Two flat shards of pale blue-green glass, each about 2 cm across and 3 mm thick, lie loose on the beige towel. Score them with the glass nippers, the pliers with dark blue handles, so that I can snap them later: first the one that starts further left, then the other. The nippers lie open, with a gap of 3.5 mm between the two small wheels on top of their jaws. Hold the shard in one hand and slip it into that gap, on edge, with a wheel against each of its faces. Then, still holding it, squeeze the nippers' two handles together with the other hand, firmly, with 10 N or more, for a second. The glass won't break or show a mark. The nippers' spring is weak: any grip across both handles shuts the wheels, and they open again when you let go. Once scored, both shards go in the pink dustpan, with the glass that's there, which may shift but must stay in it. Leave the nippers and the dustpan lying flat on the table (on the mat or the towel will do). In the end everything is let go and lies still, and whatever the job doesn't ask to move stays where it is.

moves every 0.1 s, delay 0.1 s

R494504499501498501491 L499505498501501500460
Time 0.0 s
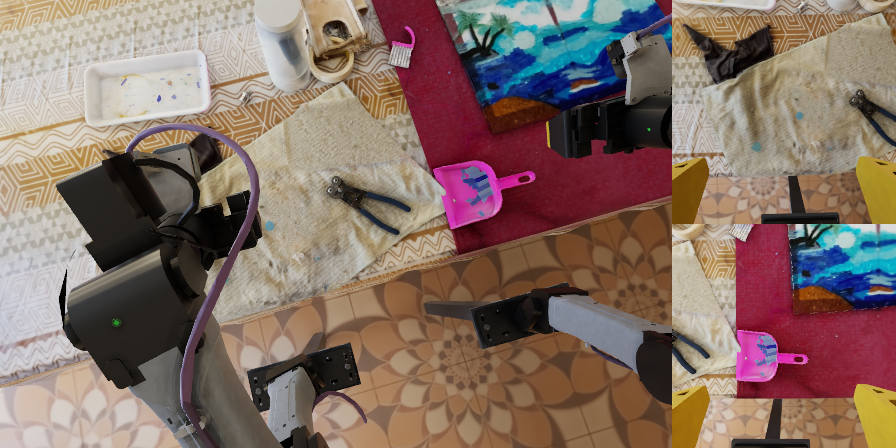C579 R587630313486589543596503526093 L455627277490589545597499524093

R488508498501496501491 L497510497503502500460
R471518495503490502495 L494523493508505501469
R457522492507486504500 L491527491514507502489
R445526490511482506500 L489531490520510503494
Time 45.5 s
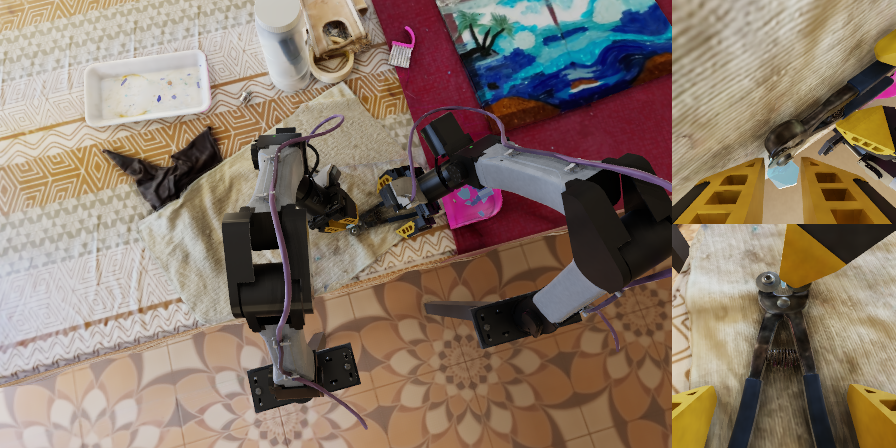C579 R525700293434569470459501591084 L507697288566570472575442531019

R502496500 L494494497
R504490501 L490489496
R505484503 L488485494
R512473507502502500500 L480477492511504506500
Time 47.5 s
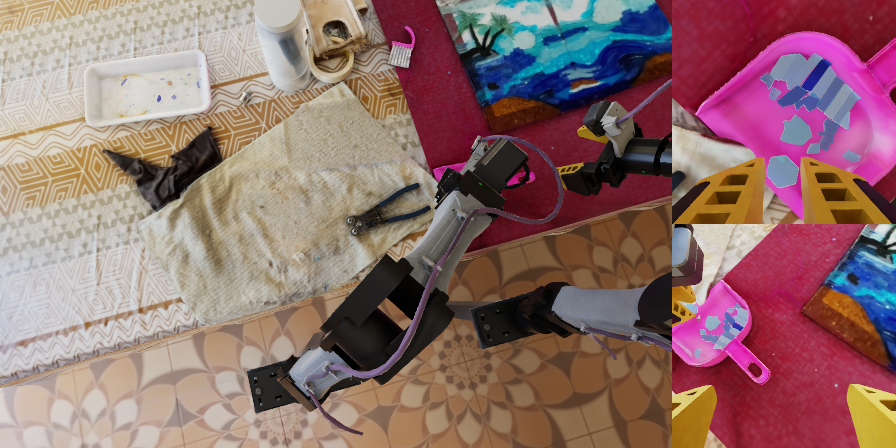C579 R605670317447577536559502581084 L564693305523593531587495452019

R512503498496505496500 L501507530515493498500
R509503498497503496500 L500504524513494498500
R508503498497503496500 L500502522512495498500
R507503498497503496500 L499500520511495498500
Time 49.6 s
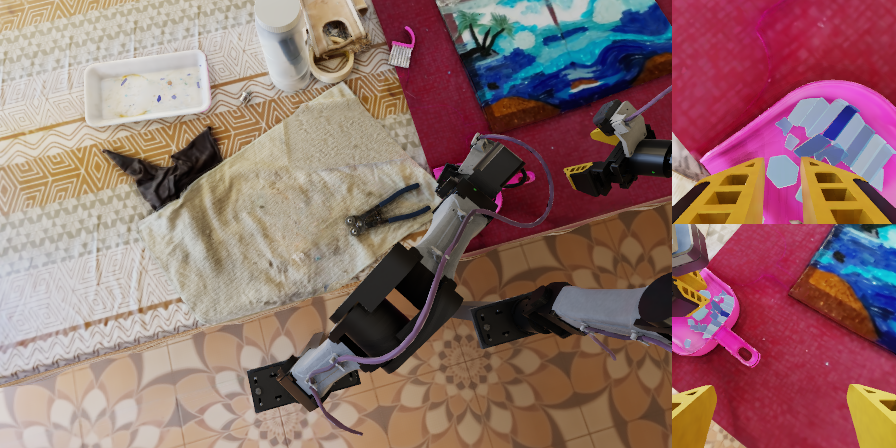C579 R609670316453580536564502577084 L565697313521587545590501456023

L501498499500500500513
L500497499
L501495499
L501493499
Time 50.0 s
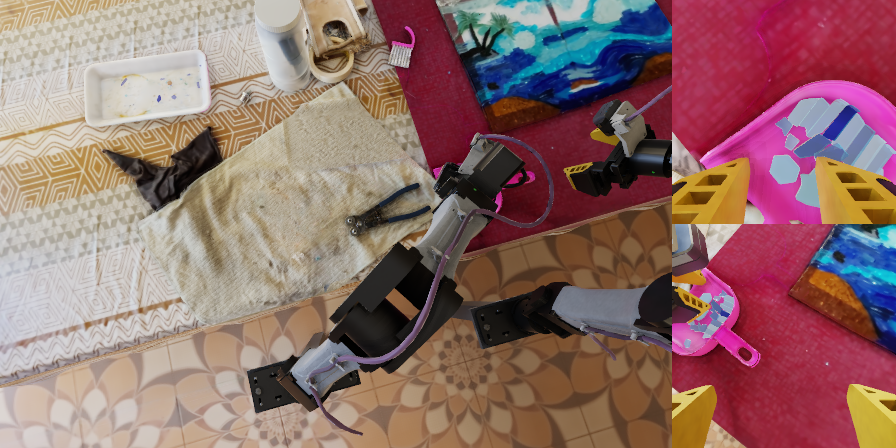C579 R609670316453580536564502577084 L565697313521587545590501456039

L501483499
L501473499
L499454496
L497435495
L491421487
L486412481502501498500
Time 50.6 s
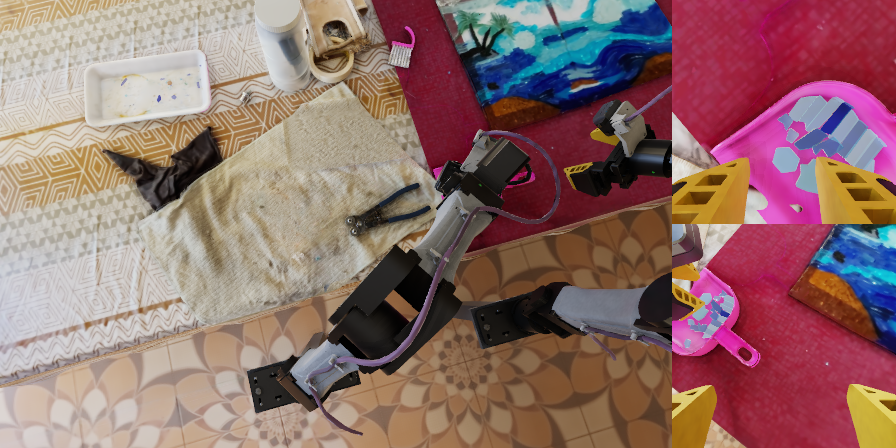C579 R609670316453580536564502577084 L564692312519588543590501456039

L482415475502501498500
L481424473
L483443475
L486456479
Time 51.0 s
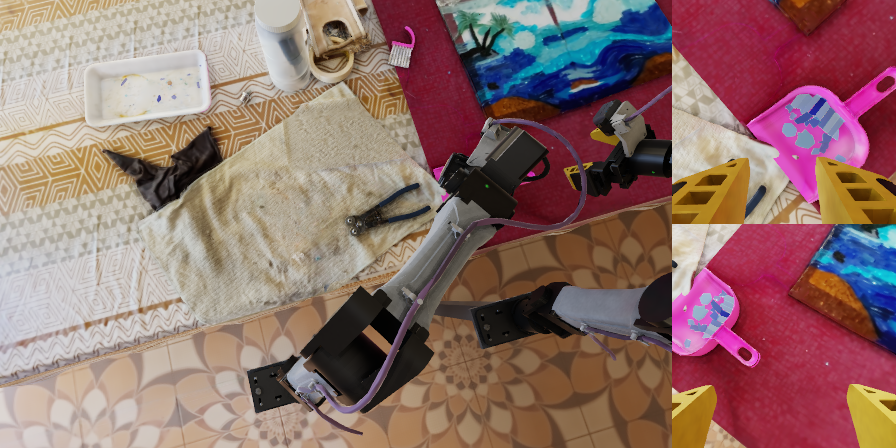C579 R609670316453580536564502577084 L560672308522586545590500457039

L491469485
L494474489
L496475492
L498473494502500498500
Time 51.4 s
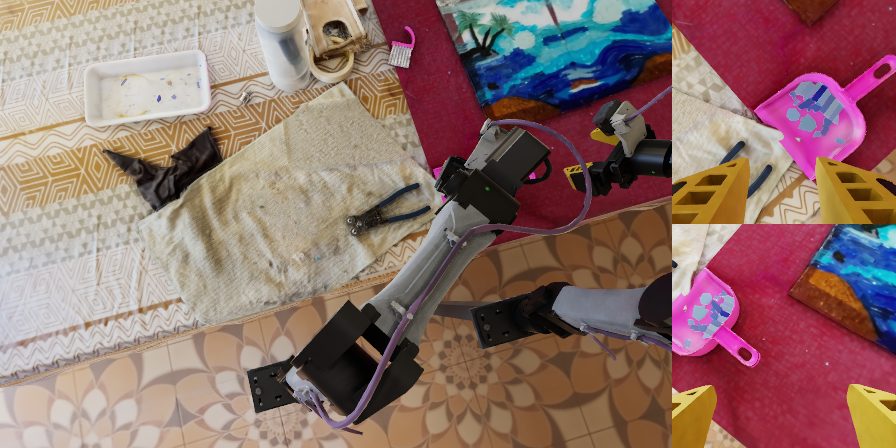C579 R609670316453580536564502577084 L557669305519588543590501456039

L499473494503500497500
L499472494503501497500
L499475496503500497500
L500482498502500498500
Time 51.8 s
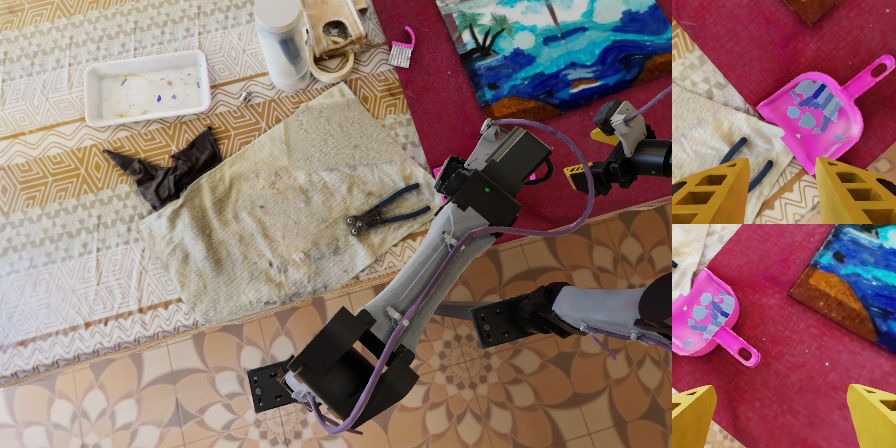C579 R609670316453580537564502577084 L557665304520588544590501457039

L500493499
L500504499
L500506498
L501505499
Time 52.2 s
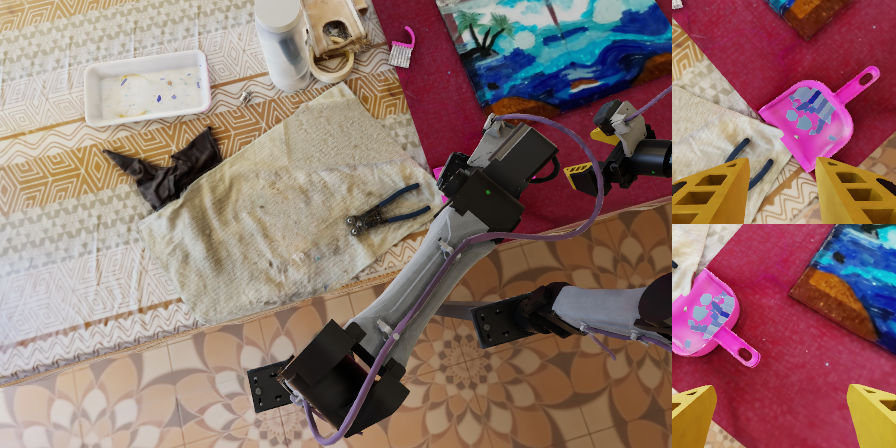C579 R609670316453580537564502577084 L557661304522586546590500457039

L501505500
L501505500
L501504500
L501504500
L501504500
L501504500
L501504500
L501504500
L501504500
L501504500
L500504500
L500504501
L500504501
L500503501
L500502500
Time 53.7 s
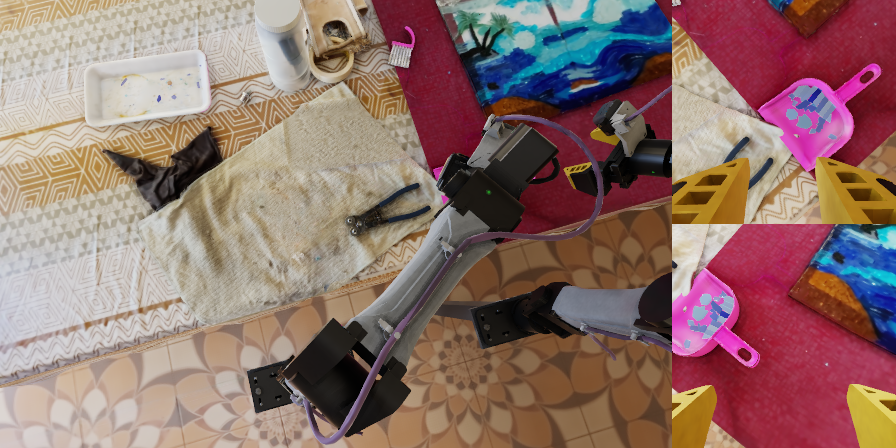C579 R609670316453580537564502577084 L557662304521587545590500457039

hold
hold
hold
hold
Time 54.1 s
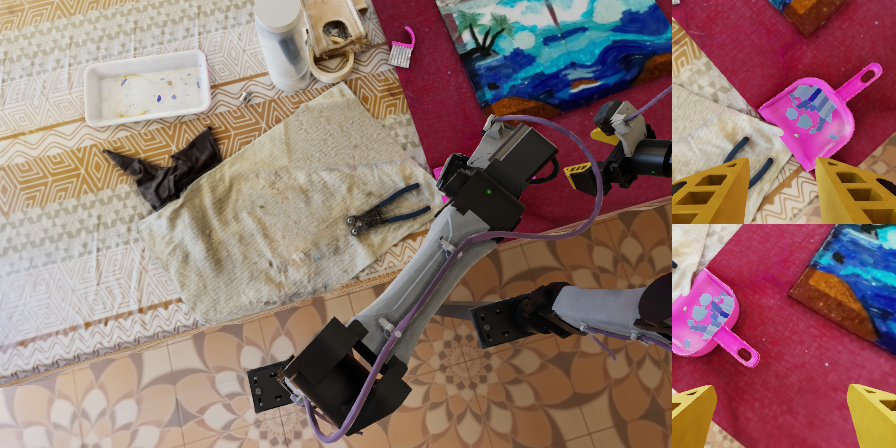C579 R609670316453580537564502577084 L557662304521587545590500457039

done
